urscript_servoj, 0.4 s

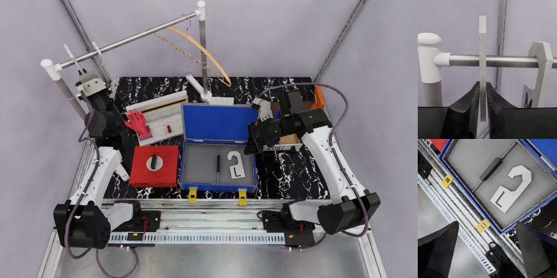R joints 15 73 79 -70 -36 -12, 209 -144 243, 18 65 -74, 63 -65 -42, 76. L joints -3 64 50 52 -32 21, 344 394 454, 69 50 53, 57 -82 2, 7. Camera -171 12 947, 50 0 -86, 0 -100 0
servoj([0.2691, 1.2827, 1.3814, -1.2193, -0.6360, -0.2061]) # right
rq_move(29) # right
servoj([-0.0509, 1.1241, 0.8721, 0.9091, -0.5552, 0.3616]) # left
rq_move(233) # left

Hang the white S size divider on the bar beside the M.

rq_move(27) # right
servoj([-0.0508, 1.1373, 0.8121, 0.9370, -0.5611, 0.3652]) # left
rq_move(255) # left
